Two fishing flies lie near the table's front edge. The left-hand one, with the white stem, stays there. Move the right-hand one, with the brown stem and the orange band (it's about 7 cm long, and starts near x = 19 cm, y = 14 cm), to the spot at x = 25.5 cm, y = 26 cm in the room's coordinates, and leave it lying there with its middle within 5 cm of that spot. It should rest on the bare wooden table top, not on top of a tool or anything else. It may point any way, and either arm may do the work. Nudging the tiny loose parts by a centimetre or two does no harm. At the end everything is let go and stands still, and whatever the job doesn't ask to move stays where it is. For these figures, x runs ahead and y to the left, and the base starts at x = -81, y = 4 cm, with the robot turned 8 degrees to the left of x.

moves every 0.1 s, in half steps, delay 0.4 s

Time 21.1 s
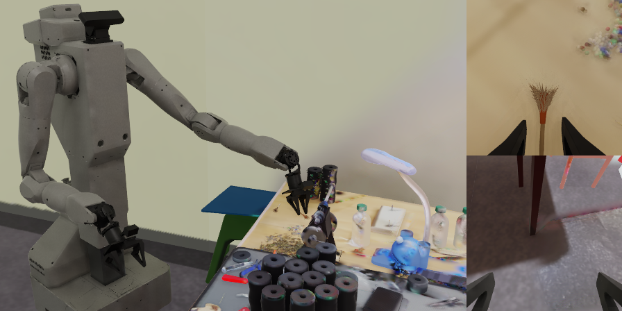C521 R420727586556560443436487424089e311699693 L568720670521582447407499462036e469662761 E500540

L501510510
L490516498
L493508498
hold
hold
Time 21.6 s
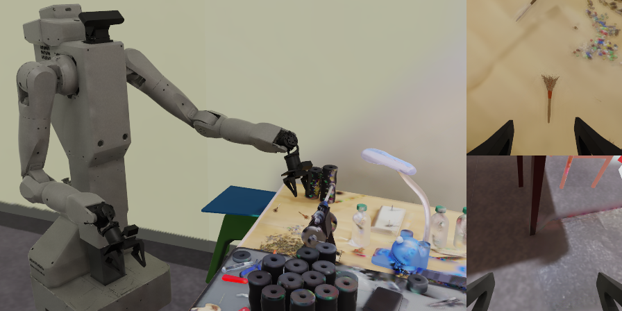C521 R420727586556560443436487424089e311699693 L568704677523582447408500461054e470662772 E500540

hold
hold
hold
hold
hold
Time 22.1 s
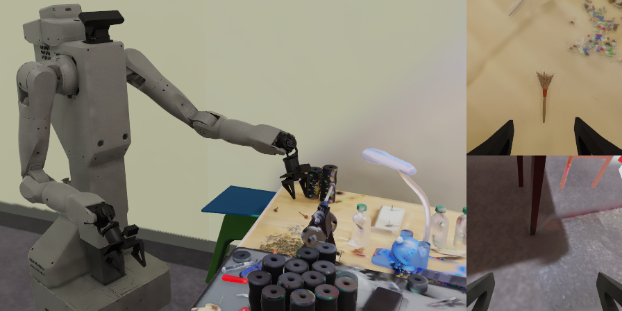C521 R420727586556560443436487424089e311699693 L567706677522582447408500462054e470663772 E500540

hold
hold
hold
hold
hold
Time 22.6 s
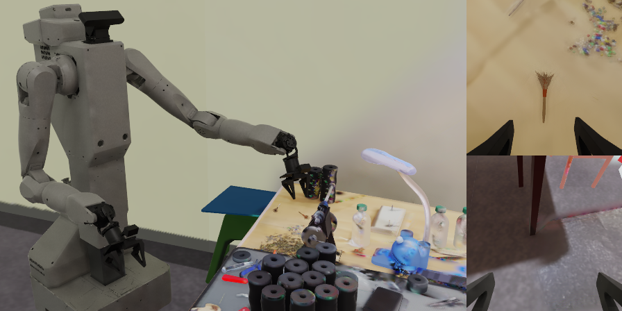C521 R420727586556560443436487424089e311699693 L567706677521582447407500462054e470663772 E500540

hold
hold
hold
hold
hold
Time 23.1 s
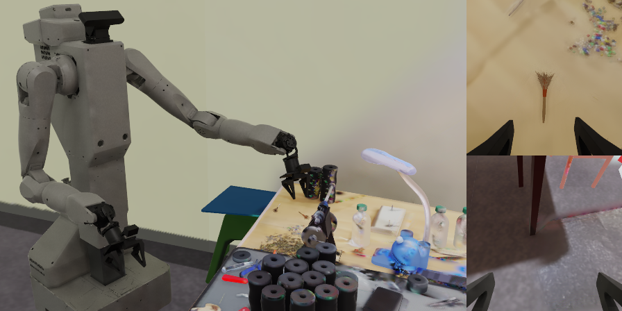C521 R420727586556560443436487424089e311699693 L566706677521582447407500462054e470663772 E500540

done
